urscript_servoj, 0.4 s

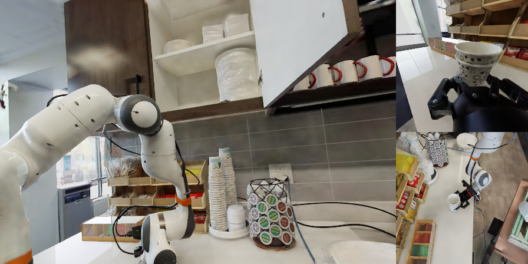R joints -20 50 15 -130 102 116 -4, 467 202 51, 36 90 -25, 93 -37 1, 74. Camera 8 -613 461, 72 69 8, 70 -71 -10
servoj([-0.3517, 0.8779, 0.2631, -2.2670, 1.7863, 2.0161, -0.0651])
rq_move(40)

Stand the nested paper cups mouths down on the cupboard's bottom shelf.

servoj([-0.3525, 0.8343, 0.2625, -2.3002, 1.7853, 2.0130, -0.0431])
rq_move(38)
